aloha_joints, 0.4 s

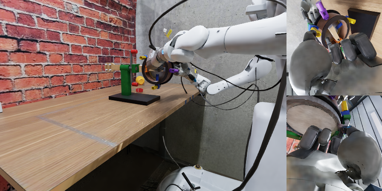R joints -72 -18 -17 -87 26 57 29, 377 -47 250, -4 97 22, -99 -1 -15, 0, tips -52 -162 220, -56 -165 222, -30 -140 134, -6 -137 139, 10 -146 127. L joints 97 46 -8 -140 -16 6 -8, 365 80 239, -6 -95 -32, 95 5 -31, 35, tips -61 148 219, -59 193 219, -28 153 120, -7 157 116, 12 161 110. Camera 28 820 242, 52 -83 -22, -85 -53 0
[1.688, 0.803, -0.143, -2.437, -0.271, 0.098, -0.134, 0.36, -0.061, 0.148, 0.219, -0.059, 0.193, 0.219, -0.028, 0.153, 0.120, -0.007, 0.157, 0.116, 0.012, 0.161, 0.110, -1.257, -0.319, -0.299, -1.520, 0.447, 0.997, 0.512, 0.00, -0.052, -0.162, 0.220, -0.056, -0.165, 0.222, -0.030, -0.140, 0.134, -0.006, -0.137, 0.139, 0.010, -0.146, 0.127]

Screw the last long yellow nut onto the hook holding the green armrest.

[1.570, 0.868, -0.250, -2.562, -0.596, 0.580, -0.201, 0.40, -0.061, 0.149, 0.219, -0.059, 0.193, 0.219, -0.028, 0.153, 0.120, -0.007, 0.157, 0.116, 0.012, 0.161, 0.110, -1.257, -0.319, -0.299, -1.520, 0.447, 0.997, 0.512, 0.00, -0.052, -0.161, 0.220, -0.056, -0.165, 0.222, -0.030, -0.140, 0.134, -0.006, -0.137, 0.139, 0.010, -0.146, 0.127]
